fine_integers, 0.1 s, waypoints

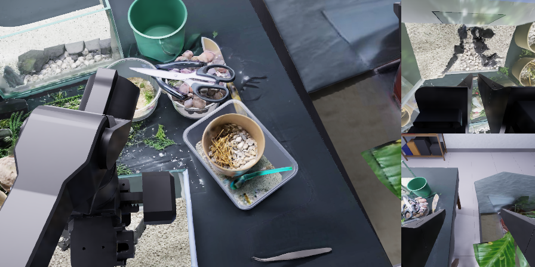R 355 -307 280, 77 0 -64, -1 -100 0, 86. L 286 165 120, 4 11 -99, 26 96 12, 6. Camera 90 96 718, 40 -15 -91, -35 -94 0
35461,-30654,28037,28406,-109,13396,8600,28562,16479,12007,4071,30819,1799,628

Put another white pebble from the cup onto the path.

35455,-30666,28066,28402,-133,13416,8600,28713,17184,10084,4217,30797,1659,369
